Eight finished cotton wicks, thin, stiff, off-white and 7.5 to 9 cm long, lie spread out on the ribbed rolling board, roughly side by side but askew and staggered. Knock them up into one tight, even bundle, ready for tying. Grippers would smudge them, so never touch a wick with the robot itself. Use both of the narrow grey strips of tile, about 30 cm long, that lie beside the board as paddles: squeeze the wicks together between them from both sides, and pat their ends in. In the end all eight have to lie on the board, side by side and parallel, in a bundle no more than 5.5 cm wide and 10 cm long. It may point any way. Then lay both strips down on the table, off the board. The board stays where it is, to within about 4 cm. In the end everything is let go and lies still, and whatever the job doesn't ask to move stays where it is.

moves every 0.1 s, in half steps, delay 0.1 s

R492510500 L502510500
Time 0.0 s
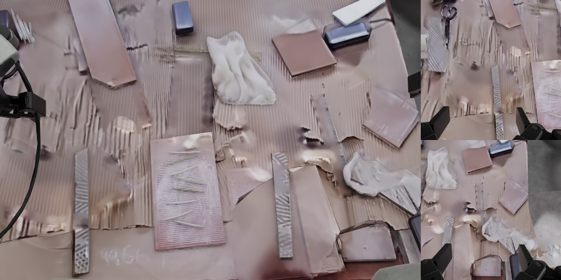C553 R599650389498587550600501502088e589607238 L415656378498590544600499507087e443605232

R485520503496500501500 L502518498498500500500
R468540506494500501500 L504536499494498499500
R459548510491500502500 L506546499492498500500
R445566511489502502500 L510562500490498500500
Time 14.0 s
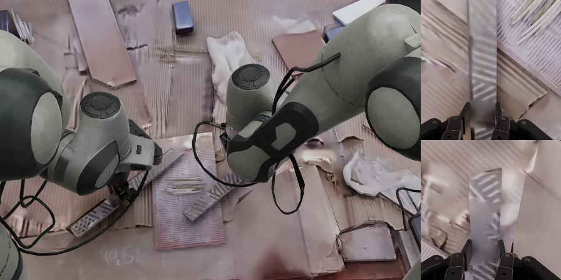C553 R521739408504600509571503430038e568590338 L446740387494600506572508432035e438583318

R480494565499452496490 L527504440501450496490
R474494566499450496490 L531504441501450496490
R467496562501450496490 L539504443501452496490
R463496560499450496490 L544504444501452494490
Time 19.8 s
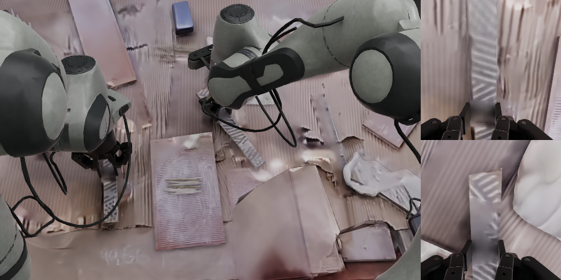C553 R508739450494599510585500553038e573611364 L437740406500600499599500514035e436587328

R497516504 L486520519
R500512502 L492516507
R500514500 L495514505
R498510500 L495510503
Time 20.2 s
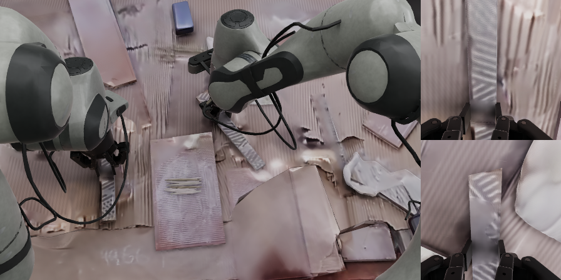C553 R508742450493599509584501554038e573613365 L436744408500600499599500514035e436590333

L497502505
L497496504
L495496503
L496498501
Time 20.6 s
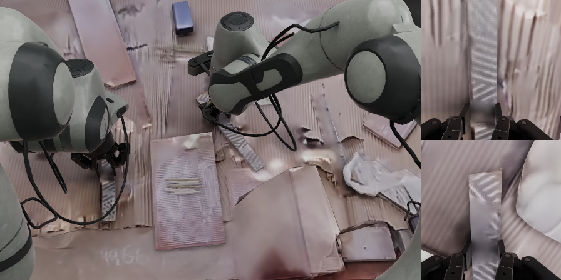C553 R508743450493599510584501554038e573614366 L436745408500600500599500514035e436590334

L496498501
hold
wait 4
R500500500500500500522 L500500500500498500522
R500498500500500500522 L500498500500498500522
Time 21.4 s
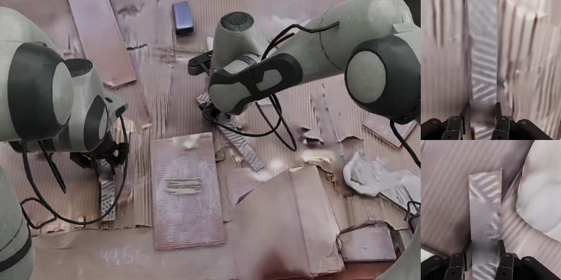C553 R508743450493599510584501554038e573613366 L435744408500600500599500514035e436590334

R500498500500500500522 L500498500500500500522
R500498500500500500515 L500498498500500500515
R500498498500500500506 L500496498500500500506
R500494500 L500492500
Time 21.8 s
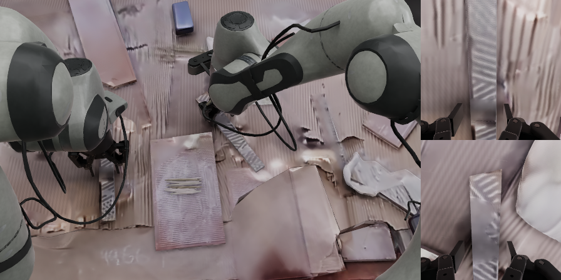C553 R508742450493599510584501554060e573613365 L435744408500600500599500514057e436589333

R500472500 L500472500
R500452500 L500454498
R502420498498500500515 L500422498500500500515
R501406496498498500515 L498406498500500502515
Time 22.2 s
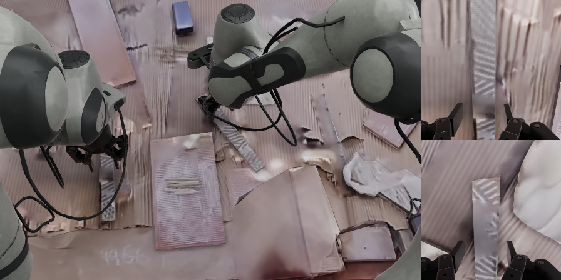C553 R508735451493599511584500554061e574610363 L435737409501600500599499514059e436587328

R501400496498498500527 L498398498500500502527
R501402496498500500518 L499400496498498502518
R501446496498500500514 L500444498498498500515
R500484498498500500508 L500484500500500500508
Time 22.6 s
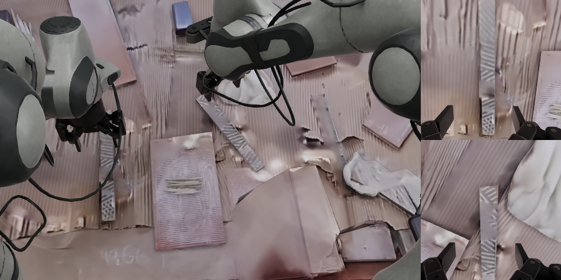C553 R508714450494599510584500554089e576602356 L435715408500600500599500514088e435581314

R498514500 L500514500
R497508504 L500508502
R499496504
hold
